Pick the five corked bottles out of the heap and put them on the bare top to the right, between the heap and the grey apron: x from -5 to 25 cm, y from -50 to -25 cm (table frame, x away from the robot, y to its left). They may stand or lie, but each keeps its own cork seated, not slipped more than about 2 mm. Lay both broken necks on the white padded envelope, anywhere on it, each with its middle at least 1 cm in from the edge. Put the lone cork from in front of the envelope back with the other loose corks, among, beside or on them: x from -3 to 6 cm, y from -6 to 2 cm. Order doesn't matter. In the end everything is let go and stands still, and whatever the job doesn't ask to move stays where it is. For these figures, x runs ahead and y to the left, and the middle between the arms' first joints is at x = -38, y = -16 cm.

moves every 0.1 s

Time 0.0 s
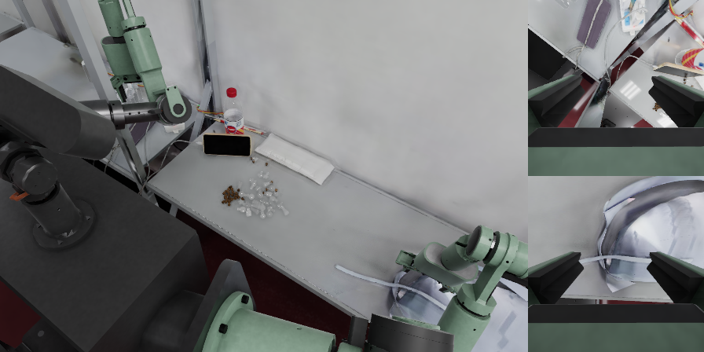C551 R597714347512596525585503447077e579696285 L409681469500600500599500514077e439654430

R495500504
R490499511 L503500500
R479499518 L503499500
R470497527500498500500 L502499499
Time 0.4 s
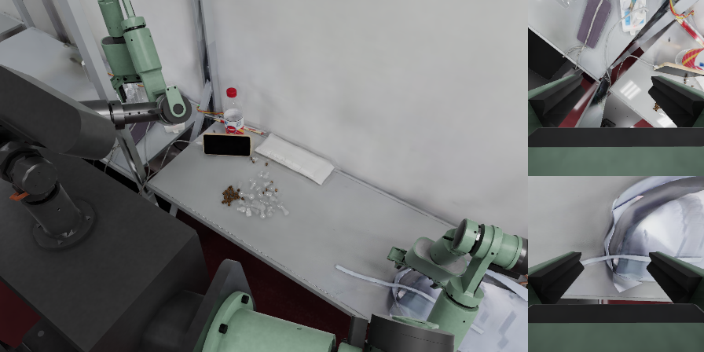C551 R591715351512596523584503446076e577697290 L409681469500600500599500514077e439655430

R459497536500496500500e489497534
R451497542500495501500e485495540
R449496544499494501500
R447496546499494501500
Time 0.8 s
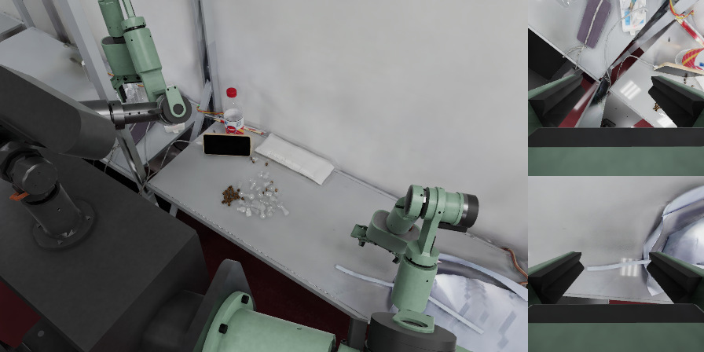C551 R571714367509597522587503451076e568695305 L409681469500600500599500514077e439655430

R447496545499494501500
R446496545499494501500
R446497546499494502500
R447497545499494502500
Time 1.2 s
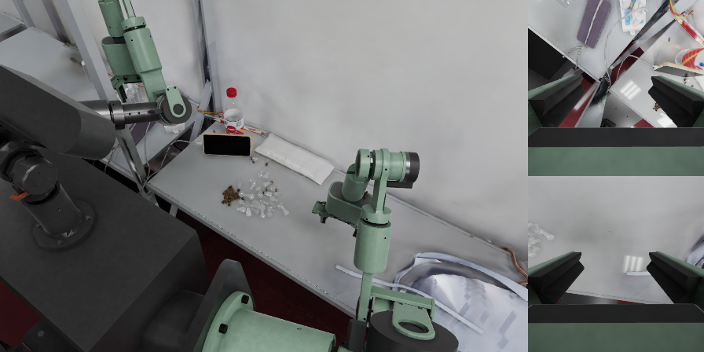C551 R548715384504598518590504457076e554691322 L409681469500600500599500514077e439655430

R445497545499494501500
R445498545499494501500
R447499546500494501500
R446499545500494502500e476477528
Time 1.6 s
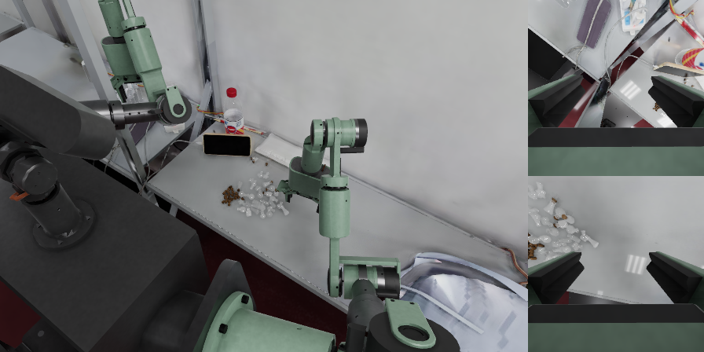C551 R525715402501599516593505463076e540683334 L409681469500600500599500514077e439655430

R446500544500494502500e479474528
R449500544500495501500
R456500537500496501500
R463500531501497500500
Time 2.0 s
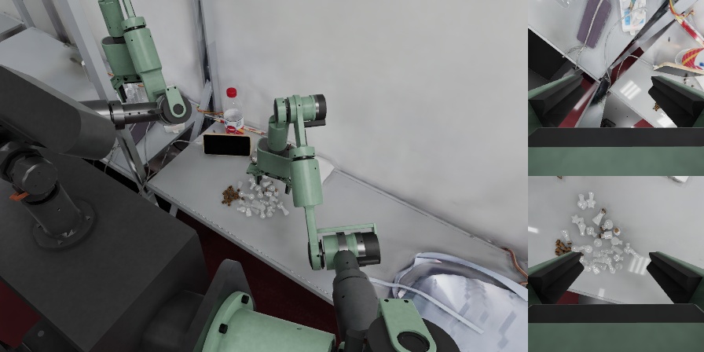C551 R506717418498599514594507467076e531673344 L409681469500600500599500514077e439655430

R475499522
R484497514e498487510
R492497508e504493506
R498497504
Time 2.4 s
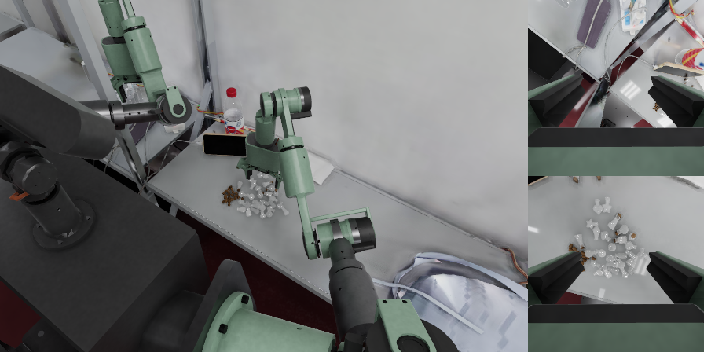C551 R500717422498599514594507468076e529669347 L409681469500600500599500514077e439655430

R499498503
R498498503
R498497503
R498498503
R499499502
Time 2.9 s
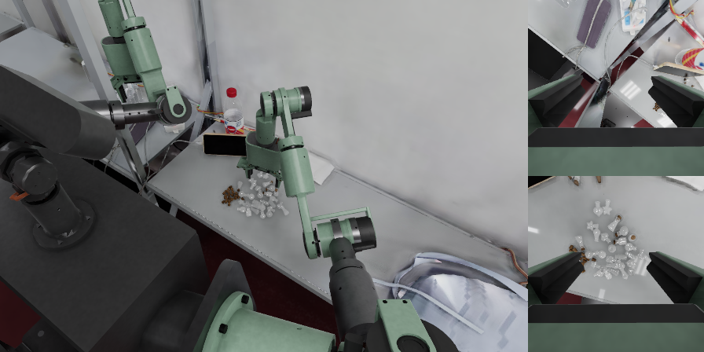C551 R500717423498599515594507468076e529668347 L409681469500600500599500514077e439655430

hold
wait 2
R503502502500499500460
R506505503499498500460
R513511506496495499460
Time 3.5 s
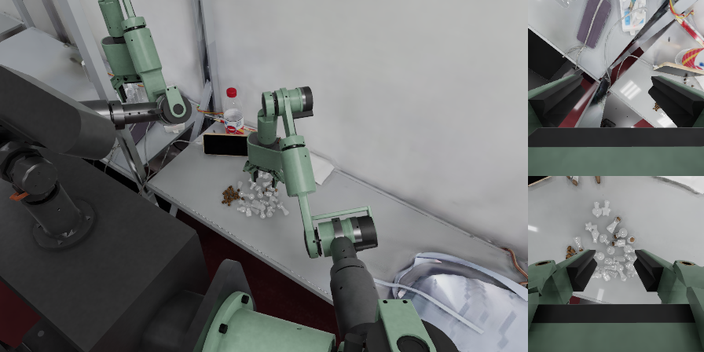C551 R502719424498599513595506471039e530667348 L409681469500600500599500514077e439655430

R520516510494492497464
R519520510494492497484
R516522508494492498500
R508517504497495499500
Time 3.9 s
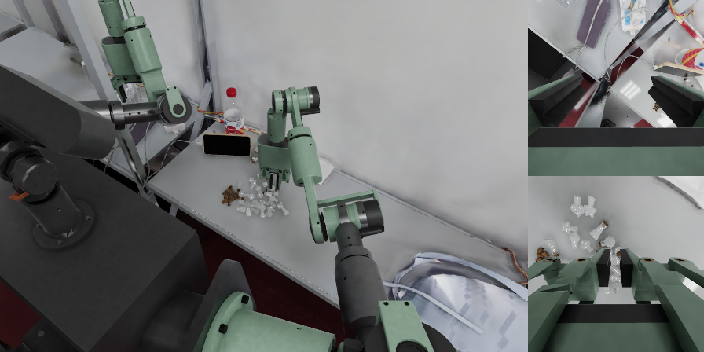C551 R509728427501600505598500482012e532661352 L409681469500600500599500514077e439655430

R502511501
R500505500
hold
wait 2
R501501498
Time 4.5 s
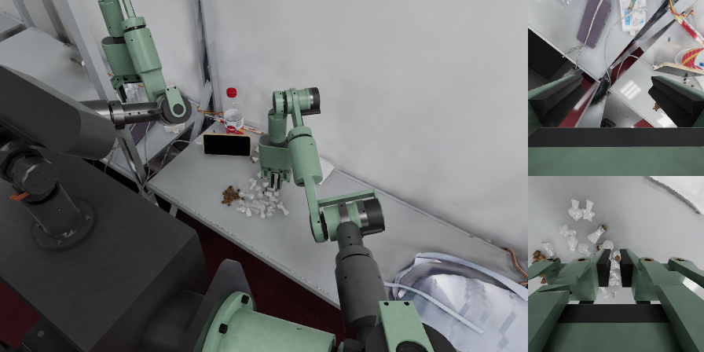C551 R510728428501600506598500483012e532661352 L409681469500600500599500514077e439655430

R503501495
R502503496
R500504499
R500504500
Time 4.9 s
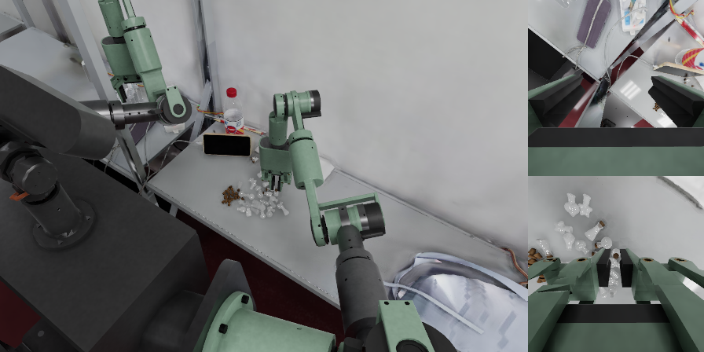C551 R510729427501600506599500483012e532663351 L409681469500600500599500514077e439655430

R500505500
R500506499
R500505500
R500503500
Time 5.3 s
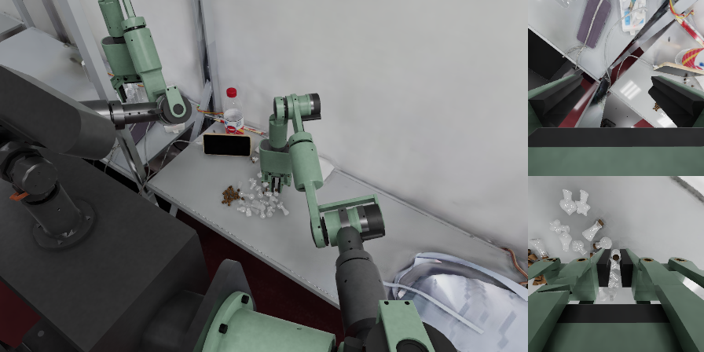C551 R510731427501600505599500483012e532664351 L409681469500600500599500514077e439655430

hold
hold
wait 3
R500500500499500500495
R500500500499500500495
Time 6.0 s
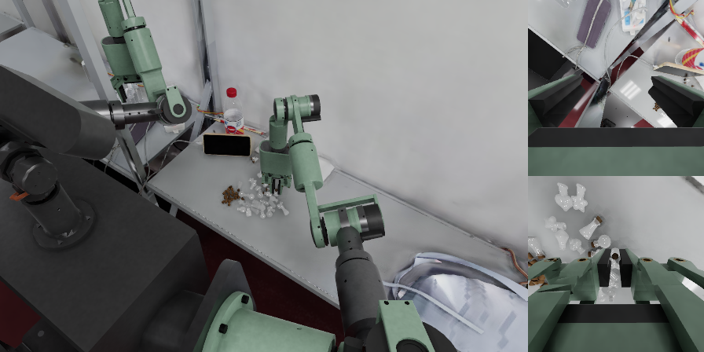C551 R510733426501600504598500483008e532664351 L409681469500600500599500514077e439655430

R500499500500500500495
R500500500500500500495
R500500500500500500495
R500500500500500500495
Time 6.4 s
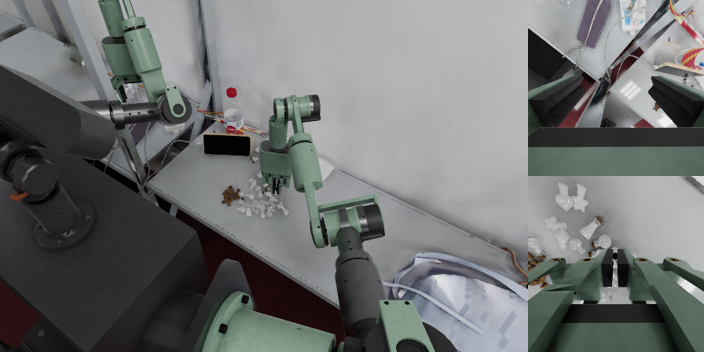C551 R510732426501600504599500483005e532664351 L409681469500600500599500514077e439655430

R500500500500500500507
hold
R500496500
R500493500
R500488500
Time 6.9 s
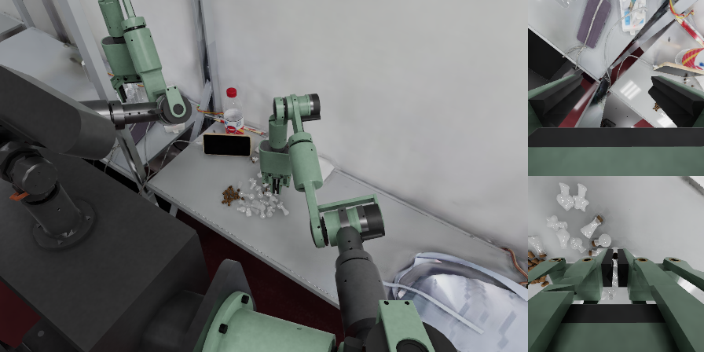C551 R510731426501600504599500483005e532663351 L409681469500600500599500514077e439655430

R500484500
R500490501
R500497501
hold
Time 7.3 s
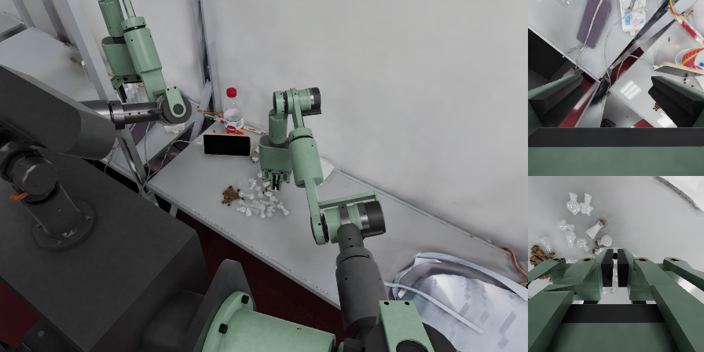C551 R510727426501600505599500484005e533662352 L409681469500600500599500514077e439655430

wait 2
R507491496500502500500
R514482493500503500500
R531487486500509500500
R544496480500515500500
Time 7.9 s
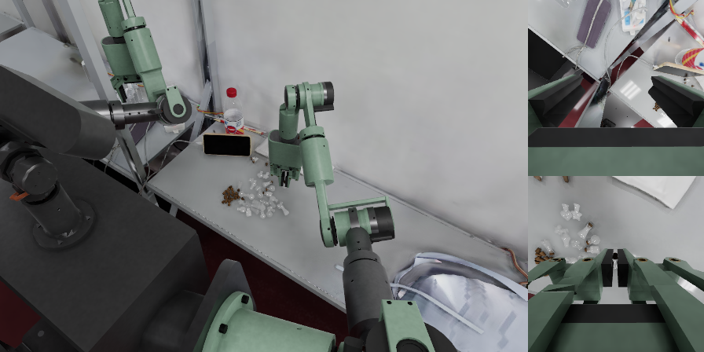C551 R519721423501600506596500474005e539665350 L409681469500600500599500514077e439655430

R551501475499517500500
R553502474499519500500
R553501475500519500500
R552501475500518500500
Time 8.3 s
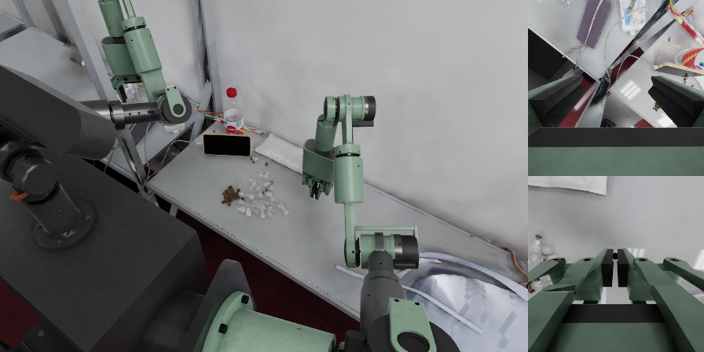C551 R541721413502600504585500448005e551673343 L409681469500600500599500514077e439655430

R550504476500517499500
R547506478500516499500
R530514485500509500500
R516520492500504500500
